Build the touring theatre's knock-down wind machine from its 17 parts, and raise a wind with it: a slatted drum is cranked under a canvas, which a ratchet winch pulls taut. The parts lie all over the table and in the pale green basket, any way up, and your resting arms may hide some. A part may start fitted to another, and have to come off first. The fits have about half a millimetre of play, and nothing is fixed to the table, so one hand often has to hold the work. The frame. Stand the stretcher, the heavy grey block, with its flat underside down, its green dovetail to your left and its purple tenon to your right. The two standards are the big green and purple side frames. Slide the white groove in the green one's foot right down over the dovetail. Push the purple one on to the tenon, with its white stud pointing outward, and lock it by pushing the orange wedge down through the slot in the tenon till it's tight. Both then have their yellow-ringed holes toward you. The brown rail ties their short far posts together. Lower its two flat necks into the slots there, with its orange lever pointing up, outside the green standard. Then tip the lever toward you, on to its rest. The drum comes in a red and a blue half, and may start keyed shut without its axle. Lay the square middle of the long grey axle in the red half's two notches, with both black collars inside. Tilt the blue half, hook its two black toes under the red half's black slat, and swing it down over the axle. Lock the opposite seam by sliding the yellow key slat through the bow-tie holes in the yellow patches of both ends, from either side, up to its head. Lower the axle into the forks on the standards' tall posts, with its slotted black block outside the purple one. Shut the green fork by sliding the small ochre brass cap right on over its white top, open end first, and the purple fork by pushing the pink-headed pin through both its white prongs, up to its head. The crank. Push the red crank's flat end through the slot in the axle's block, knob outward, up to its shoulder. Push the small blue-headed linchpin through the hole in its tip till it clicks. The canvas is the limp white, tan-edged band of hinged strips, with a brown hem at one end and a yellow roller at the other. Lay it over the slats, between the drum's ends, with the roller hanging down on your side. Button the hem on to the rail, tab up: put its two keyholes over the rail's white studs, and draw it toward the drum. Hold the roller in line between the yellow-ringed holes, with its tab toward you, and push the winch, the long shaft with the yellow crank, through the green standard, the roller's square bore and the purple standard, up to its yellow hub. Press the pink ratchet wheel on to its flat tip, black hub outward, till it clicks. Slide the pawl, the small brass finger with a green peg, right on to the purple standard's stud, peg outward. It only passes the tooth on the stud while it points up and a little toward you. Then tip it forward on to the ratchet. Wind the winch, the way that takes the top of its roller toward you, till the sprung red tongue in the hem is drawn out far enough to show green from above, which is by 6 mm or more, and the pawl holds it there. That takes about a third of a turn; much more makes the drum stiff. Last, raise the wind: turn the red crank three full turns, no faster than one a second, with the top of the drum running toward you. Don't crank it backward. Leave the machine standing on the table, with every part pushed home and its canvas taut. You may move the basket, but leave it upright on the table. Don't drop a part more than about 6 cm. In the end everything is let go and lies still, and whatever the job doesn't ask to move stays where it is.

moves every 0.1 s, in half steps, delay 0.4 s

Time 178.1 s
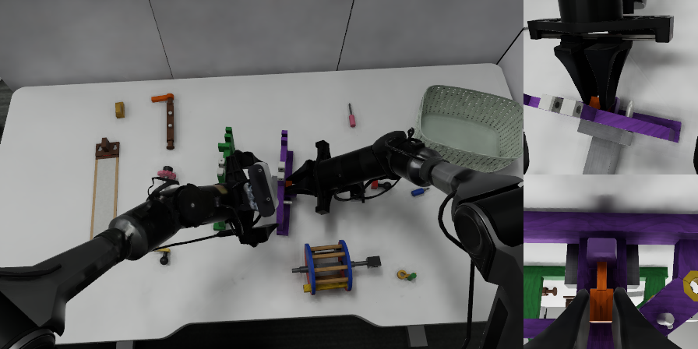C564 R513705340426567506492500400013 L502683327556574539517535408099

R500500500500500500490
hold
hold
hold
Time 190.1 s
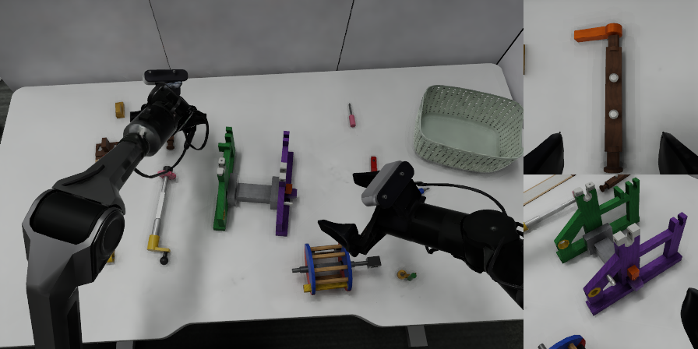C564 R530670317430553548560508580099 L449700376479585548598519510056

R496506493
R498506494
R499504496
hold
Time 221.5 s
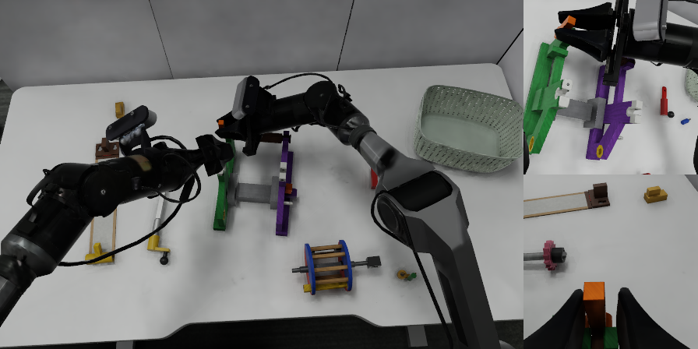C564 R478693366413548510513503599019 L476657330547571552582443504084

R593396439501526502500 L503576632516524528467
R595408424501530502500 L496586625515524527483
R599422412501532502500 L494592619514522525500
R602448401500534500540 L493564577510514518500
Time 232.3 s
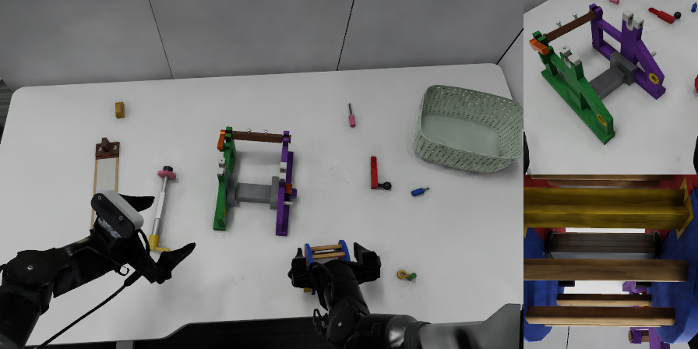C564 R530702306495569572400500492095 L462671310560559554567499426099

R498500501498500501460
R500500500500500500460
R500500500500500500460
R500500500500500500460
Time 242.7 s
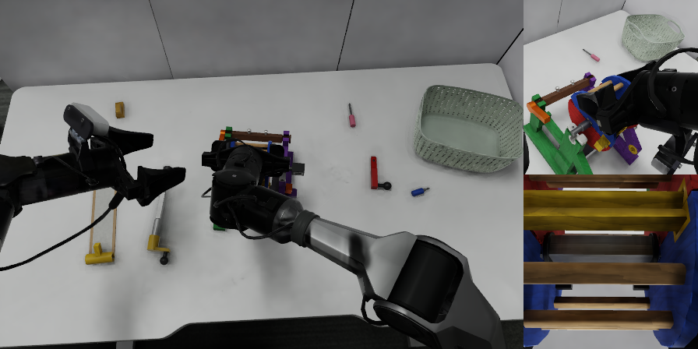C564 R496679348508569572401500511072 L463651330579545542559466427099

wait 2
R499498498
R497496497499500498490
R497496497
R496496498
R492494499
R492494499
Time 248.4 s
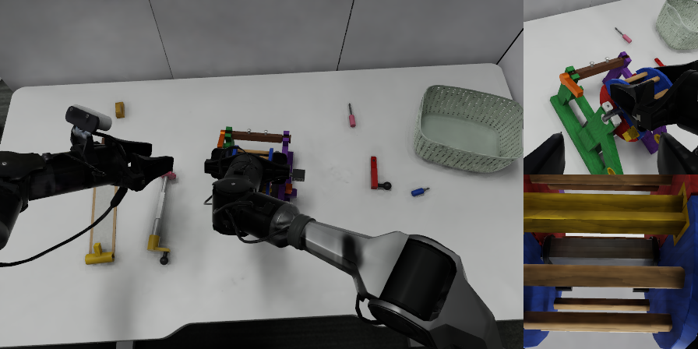C564 R496684346509569572401501511081 L454666338564560548575463446051

R557502443461522523500 L398582577500450537500
R569522446451528532500 L398576580506450537500
R574526445445534540500 L406560581516454537500
R564524442444536545500 L416544580523458533500
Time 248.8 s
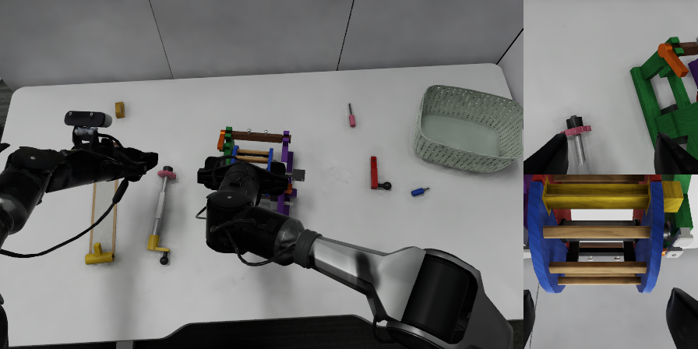C564 R495676338507571570401498512081 L442682346542574552590470470051

R546512437448536550520 L425534596534460534500
R523500456468524536520 L449514576532476522500
R518496456469524537509 L450514586544474520500
R515490453467530544500 L473506592556484513500
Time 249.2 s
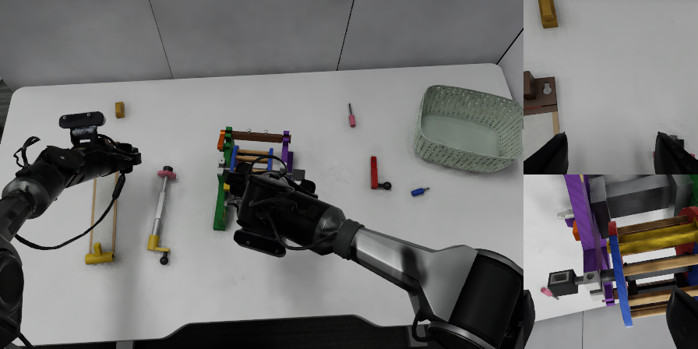C564 R509681327504590544407487534081 L425698357509579560599489499051

R516484444461538552500 L496500603567492508500
R510474447460542558500 L511484575549500502500
R505468451463544558500 L514472546533502501500
R500468460466546558500 L509468526518502503500
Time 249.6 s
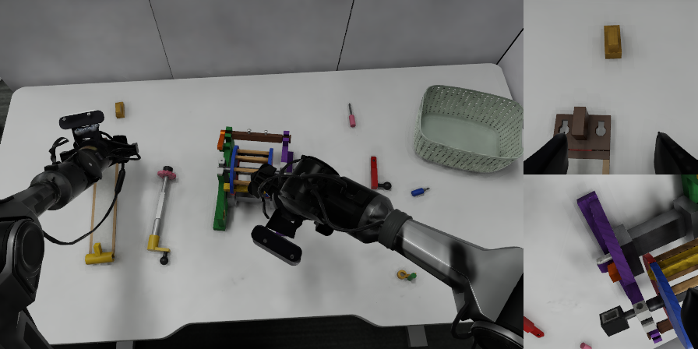C564 R514682319490596525418478553099 L416706368488568573599501516051

R498468467469550559500 L507470520513504502500
R499470480470552557500 L507476518511504504500
R501468489473554558500 L506476516510502502500
R507466502476558555500 L505480512507502502500
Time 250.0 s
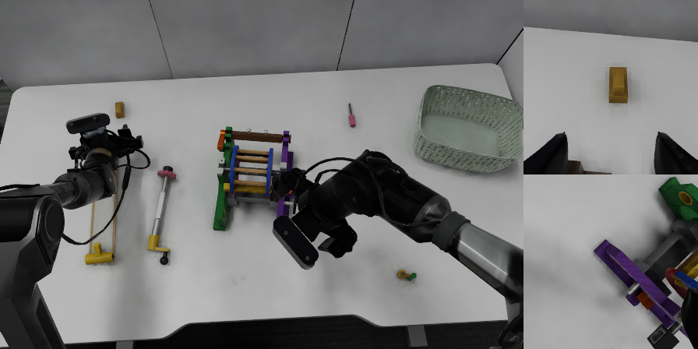C564 R516680311469594511439471574099 L416708375486555583598499518051

R511464509478560554500 L504488507
R518466518481562551500 L503492503
R525466523481564548500 L501494502
R536470530482564547500 L501496502
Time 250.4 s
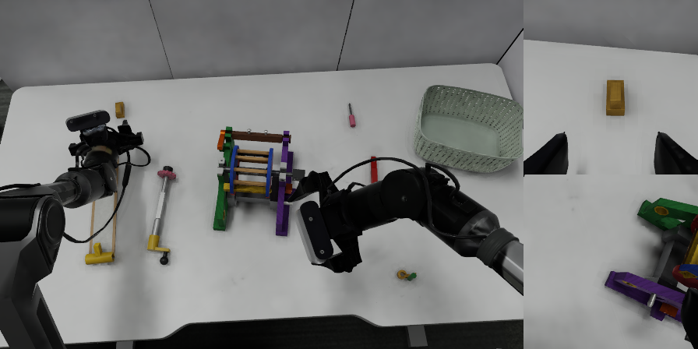C564 R517677307445583508473473592099 L417706377486552584598498517051

R541472533484566546500
R553478534484568543500
R561482534484570543500
R542484524491546529500
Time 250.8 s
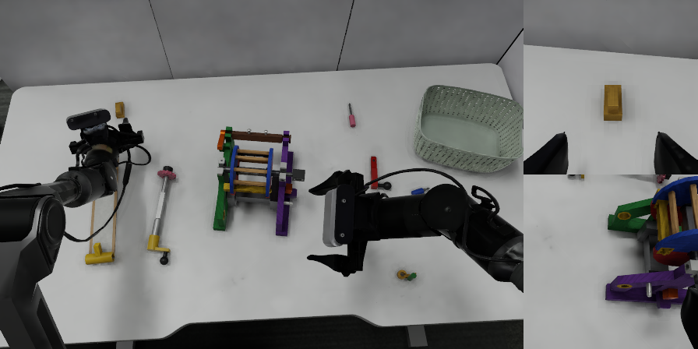C564 R520674309430568522514483598099 L417705378486551585599499517051

R520486514497524515500
R504486507501508507500
R501488504
R500488503
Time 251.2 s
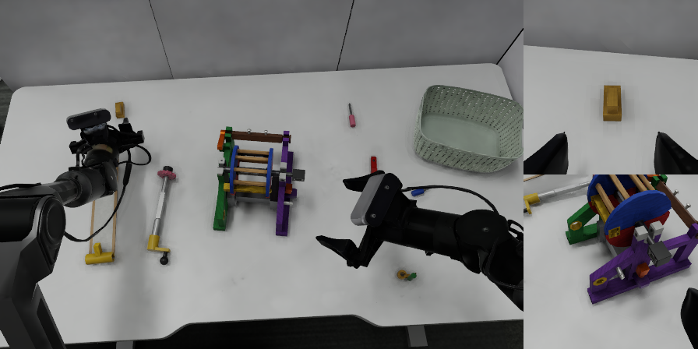C564 R529672314429556543551499586099 L417705378486551585599499517051

R500488503
R498490501
R500492500
R500496500
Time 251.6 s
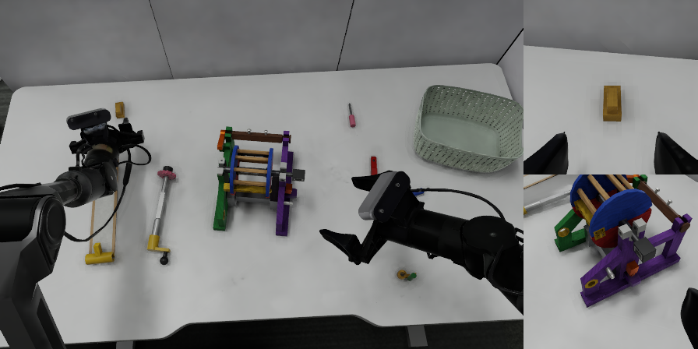C564 R531671315430554547557501582099 L417705378486551585599499517051

hold
hold
hold
hold
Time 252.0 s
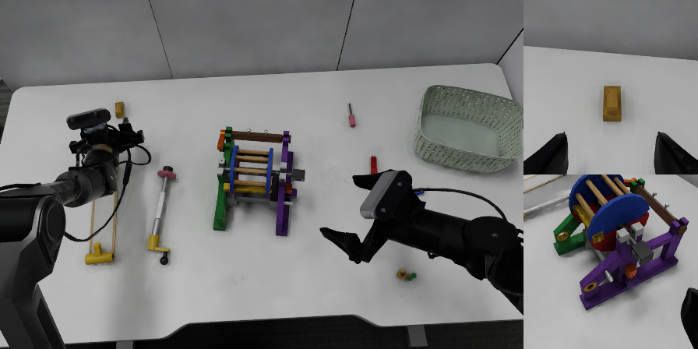C564 R531670315430553548557501582099 L417705378486551585599499517051

L496510520500500500471
L493522541500500500471
L489536552498500501486
L487548546
L489544528494498500500
L490540522494498500500
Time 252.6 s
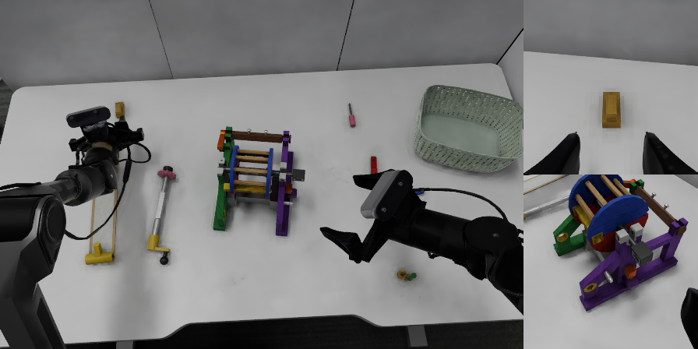C564 R531670315430553548557502582099 L417704382486548587599498516023

L489536520494498500500
L489536520494498500500
L486534515493498498500
L485532510493498498500
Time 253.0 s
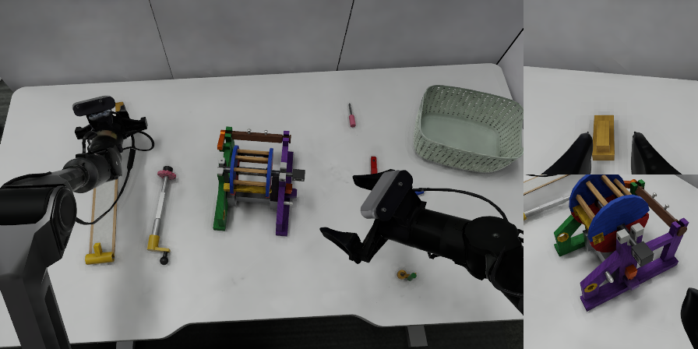C564 R531670315430553548557502582099 L417707388487548587599498516022

L484532509493498498500
L485530507494498500500
L487530506494498500500
L487530506494498500500
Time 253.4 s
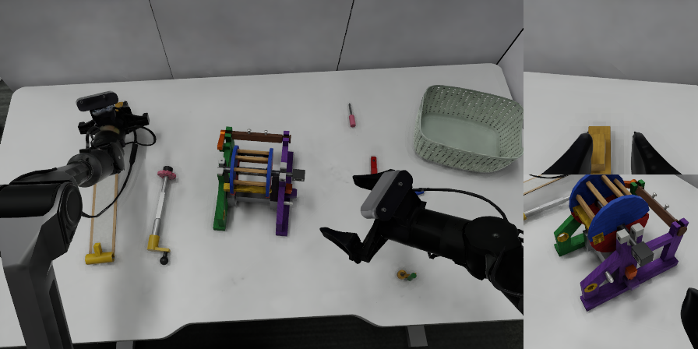C564 R531670315430553548557502582099 L417710393487548587599499515022

L487528503494498500500
L487526498494498500500
L488522495493498498500
L488522495493498498500
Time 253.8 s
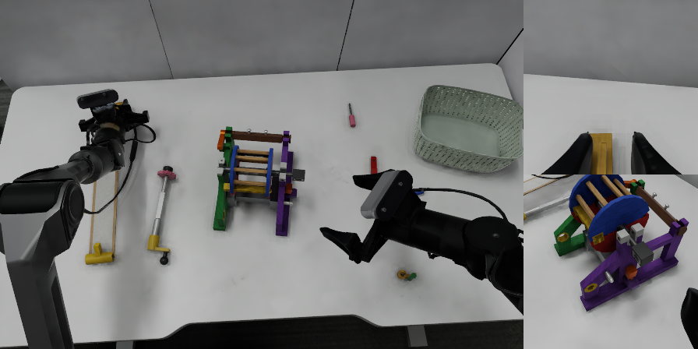C564 R531670315430553548557502582099 L417711395487548587599499515022

L488522495494498500500
L489520494494496500500
L489518494
L493512495497498500478
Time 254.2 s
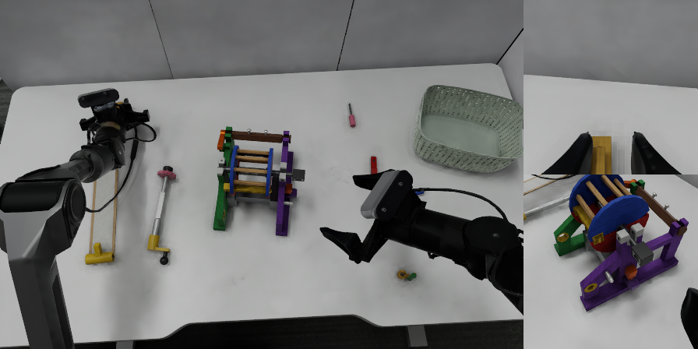C564 R531670315430553548557502582099 L417712396488548587599499515022

L495506497499498498478
L499502498499498498491
L499502498500500500491
L499502498500500500491
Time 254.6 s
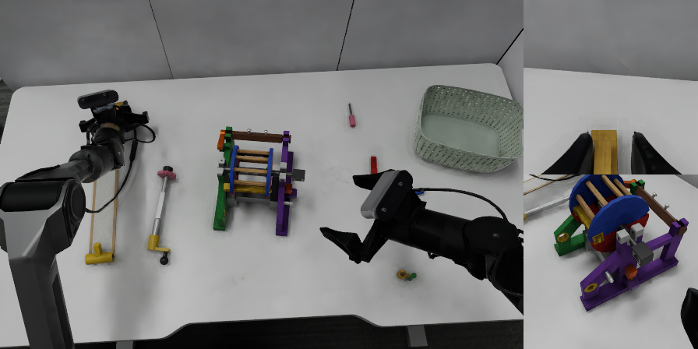C564 R531670315430553548557502582099 L416714395487549586599499516016

hold
hold
hold
hold
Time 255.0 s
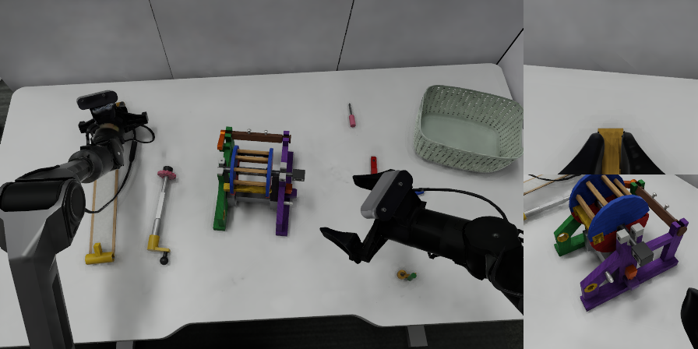C564 R531670315430553548557502582099 L415714395487550586599499516010

L504472499
L509442498
L539412493504504499491
L569384491513508497491
L598372482517512496491
L617372473517514496491
L624382460516514494491
L624390451516512494491
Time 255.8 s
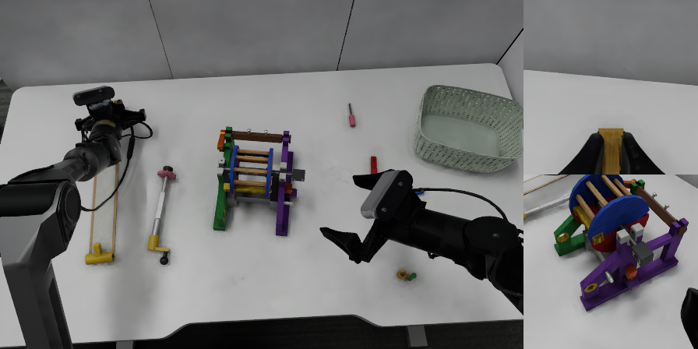C564 R531670315430553548557502582099 L417705394487550586599498516010

L625404440516512494491
L626414431516512494491
L620424418515512495491
L616430408513512494491
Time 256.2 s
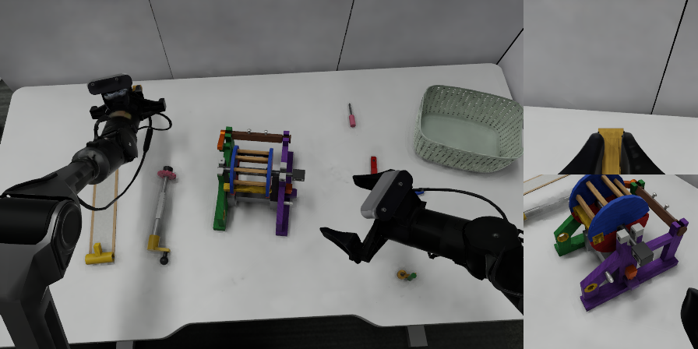C564 R531670315430553548557502582099 L434690389494545589599495509010

L606436396512510495491
L598440387510508497491
L583448376509508498491
L569456369506508498491
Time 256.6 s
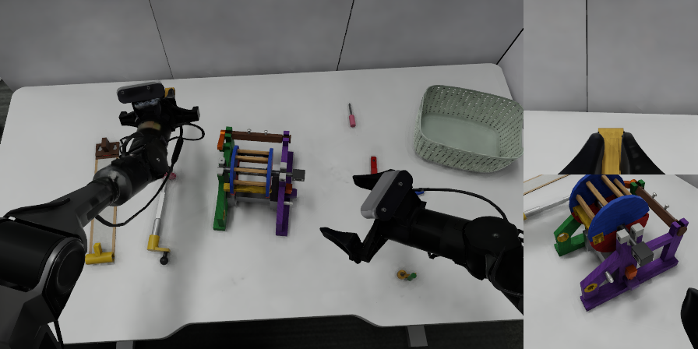C564 R531670315430553548557502582099 L454679377503540592600492501010

L550466359503508500491
L538474354500508503491
L520502367495506507491
L509528384489504509491
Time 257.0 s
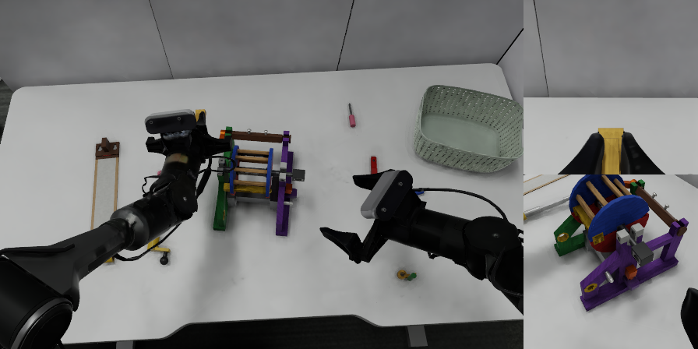C564 R531670315430553548557502582099 L472672355510537592599490494010

L503560426486502512491
L501582462482500513491
L503560503488498508491
L507534526493498504491
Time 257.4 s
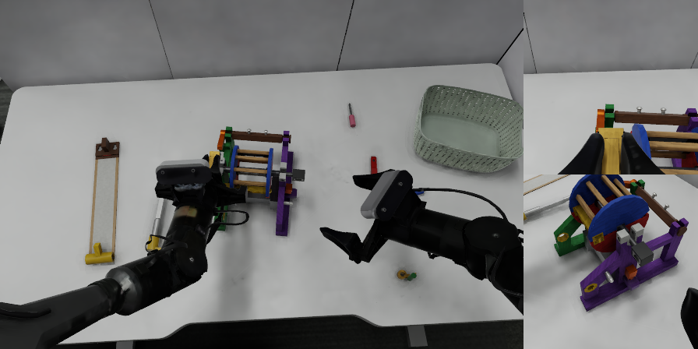C564 R531670315430553548557502582099 L477671335513540591599493489010

L510510523
L512496516
L511492506
L508494503
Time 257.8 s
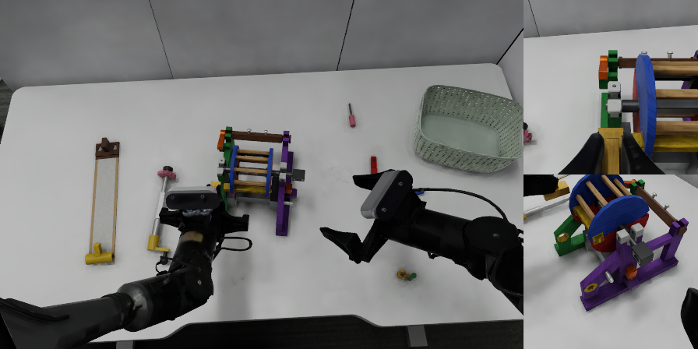C564 R531670315430553548557502582099 L477683329509549587600499490010

L508494503
L508494503
L508494503
L506496500
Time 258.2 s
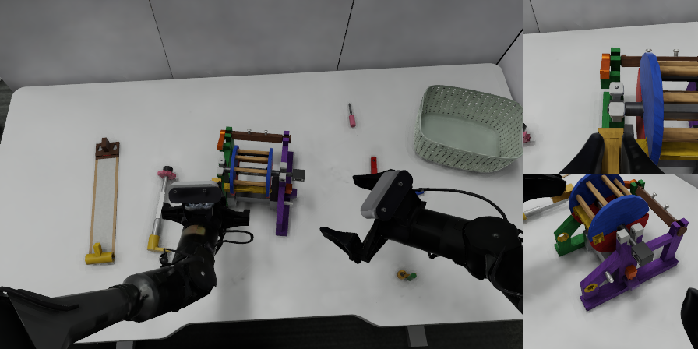C564 R531670315430553548557502582099 L477684331508550586600499491010

hold
hold
hold
L500498503
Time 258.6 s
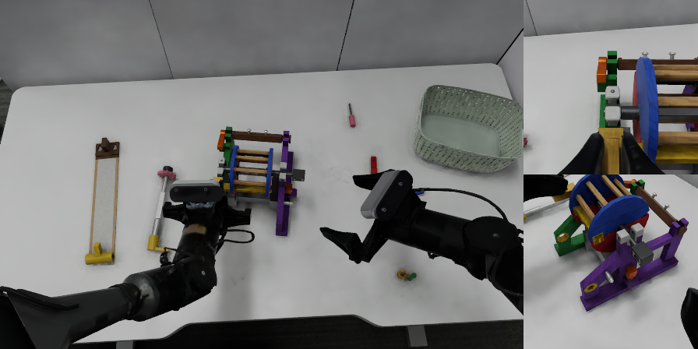C564 R531670315430553548557502582099 L477683331509549586599499490010

L501498504503500500491
L501498504
hold
L498496501
L497496503
L497498503
L496498501
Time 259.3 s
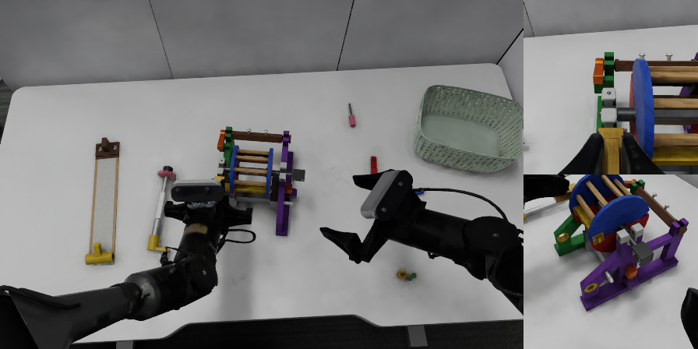C564 R531670315430553548557502582099 L478683332510549587599498489010

L496498501
hold
hold
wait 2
L500500503
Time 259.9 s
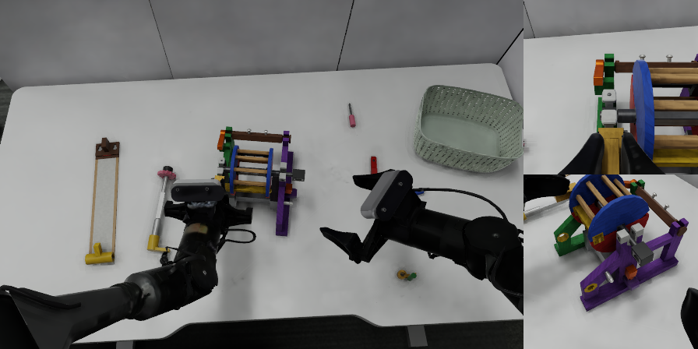C564 R531670315430553548557502582099 L478683332510548587599498490010

L499500508
L501500510
L503500510
L506500510
L508502512
L507502518
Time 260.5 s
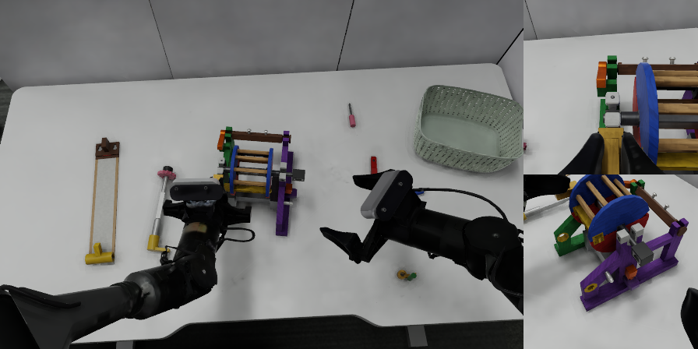C564 R531670315430553548557502582099 L477683333509548587600499490010

L507500520
L500500500
L500500500
hold
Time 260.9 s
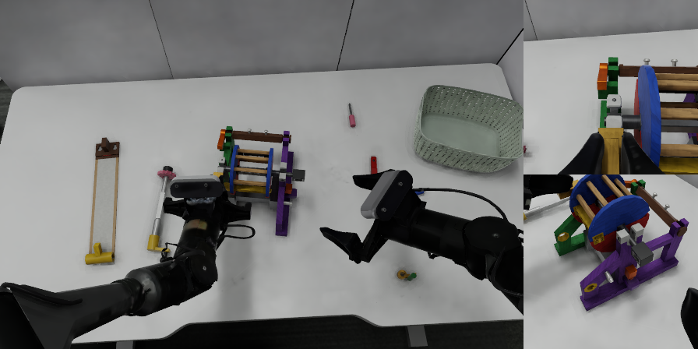C564 R531670315430553548557502582099 L478683334509548587600498490010

hold
L500500494
L500500487499504498491
L501500483
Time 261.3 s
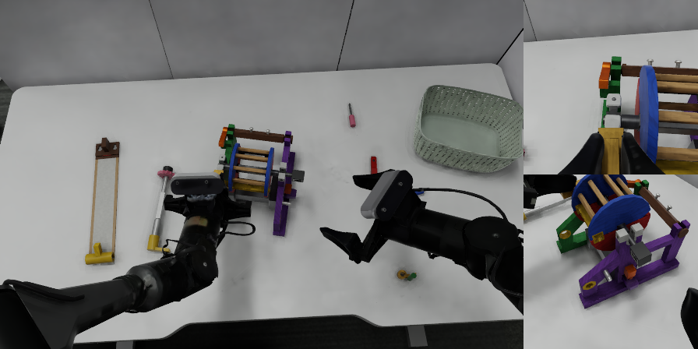C564 R531670315430553548557502582099 L478683335509548587600498490010

L501498489499508498491
L500496494497510500491
L502498496497508500491
L502500496
L502500493
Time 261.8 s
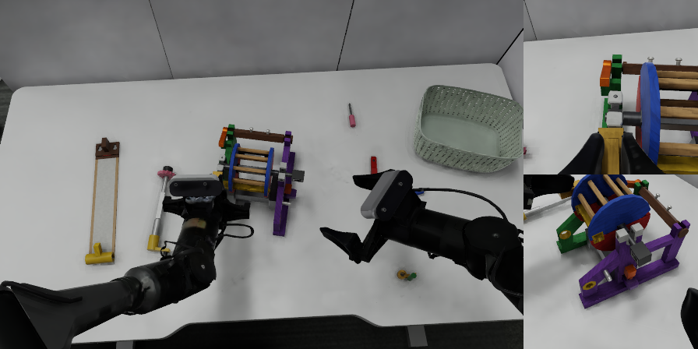C564 R531670315430553548557502582099 L477683334510548587599499489010

L502500493
L500500494
L502502496
hold
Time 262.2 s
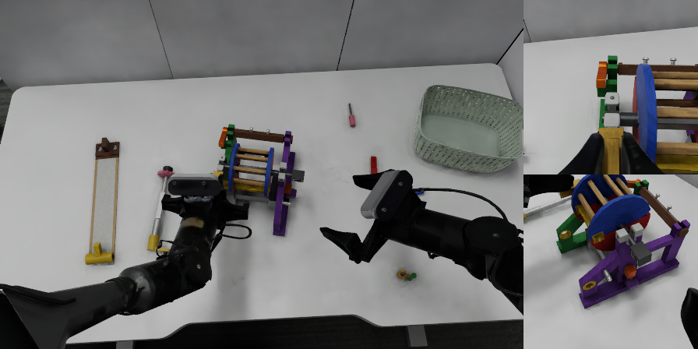C564 R531670315430553548557502582099 L477683334513548587599498487010

hold
hold
hold
L501500504
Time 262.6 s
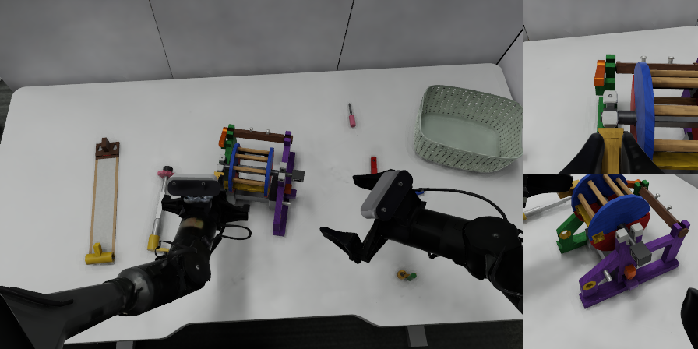C564 R531670315430553548557502582099 L478683333513549586599498486010

L501500510
L500498513
L502498514
L506496516
L507498518
L507500520
L508502522
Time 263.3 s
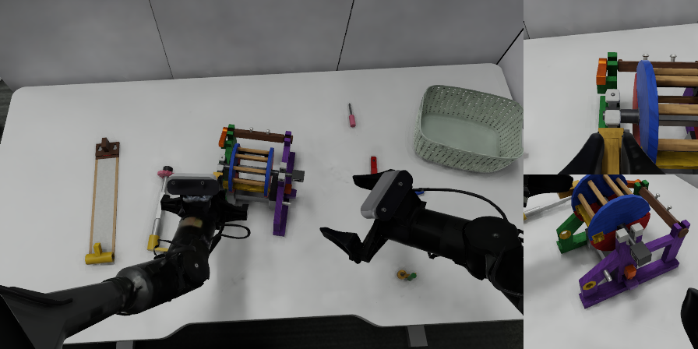C564 R531670315430553548557502582099 L477683334513550586599498486010

L507498523
L507498526
L507500526
L507498523
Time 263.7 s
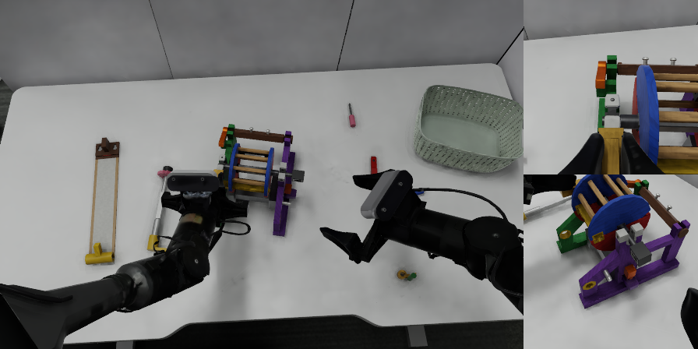C564 R531670315430553548557502582099 L477683335514550586599497486010

L507498523
L505500525
L505500522
L505498522
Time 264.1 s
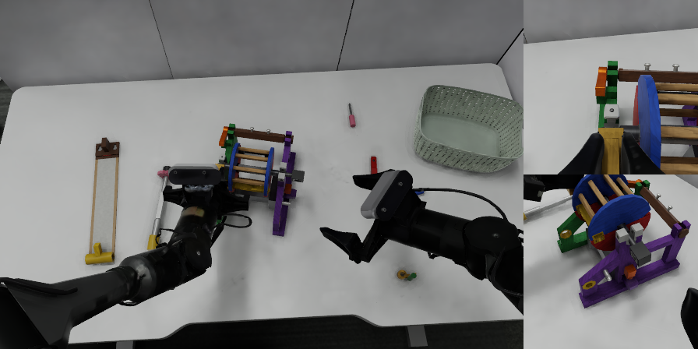C564 R531670315430553548557502582099 L478683338514550586599497486010

L505500522
L505500522
L505500522
L504500517
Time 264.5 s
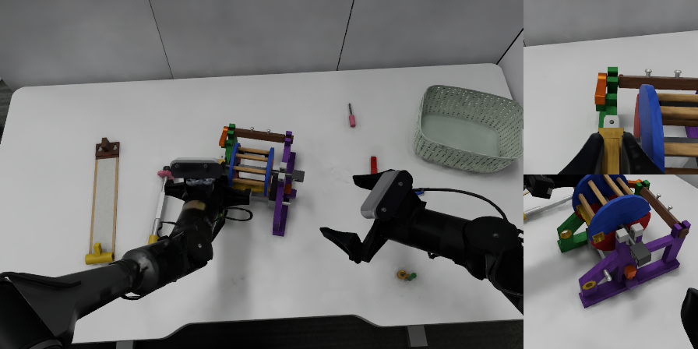C564 R531670315430553548557502582099 L478683341514550586599497486010

L503500513
L503500510
L502500509
L502500506
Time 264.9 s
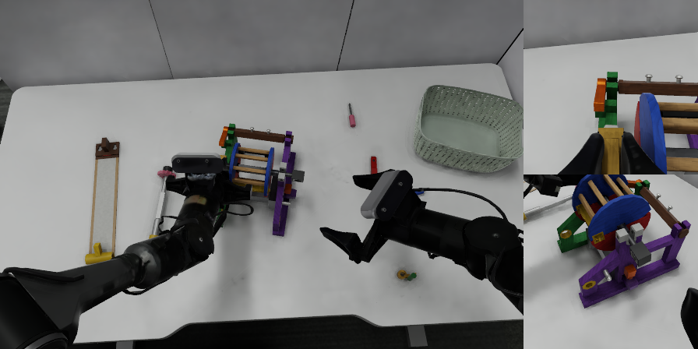C564 R531670315430553548557502582099 L479683343514550586599497486010

L503500503
hold
hold
R515530532488518492460 L500500500502500499514
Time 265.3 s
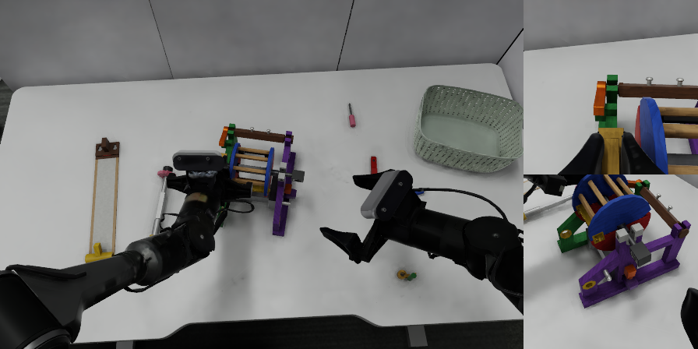C564 R531670315430553548557502582099 L479683344514550586599498486010

R530562566476534484460 L499500498500500500505
R548582596469550479468 L496488477
R557586606472558477487 L492478454
R558582611480560477500 L486474438497502500500
R557576612487560479500 L480474433494504500500
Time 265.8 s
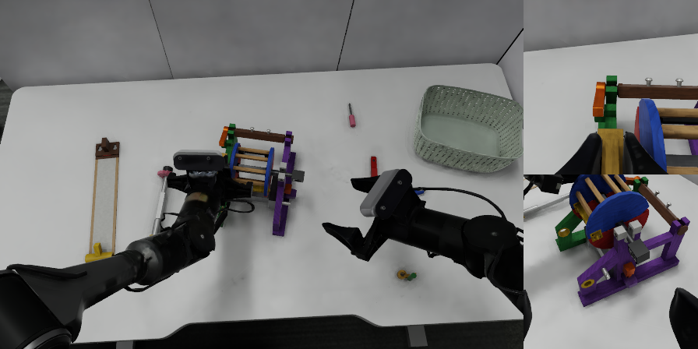C564 R532674319434557549563505578065 L479682344514549586599498485017

R556570618498560483500 L467486444487514503500
R555564622505562485500 L460498453480524504500
R547554616514556488500 L455506454477536504500
R527534587516540497500 L467508465484528503500
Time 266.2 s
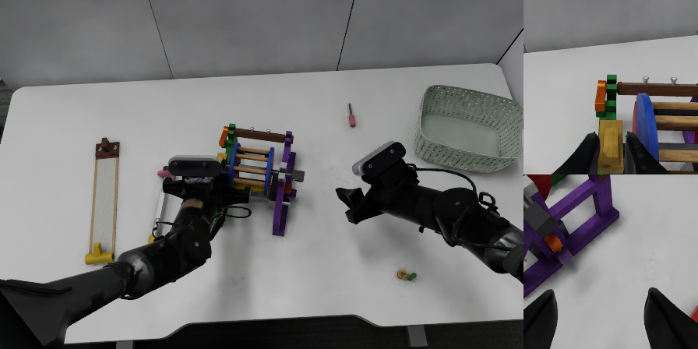C564 R540688334457571555583507556053 L478679339514549586599498485014

R521530592524540500500 L470508459484532503500
R508530607534538505500 L470502447487540503500
R501534621542540512500 L465496432487548503500
R495516586533526511500 L472492418493554501540
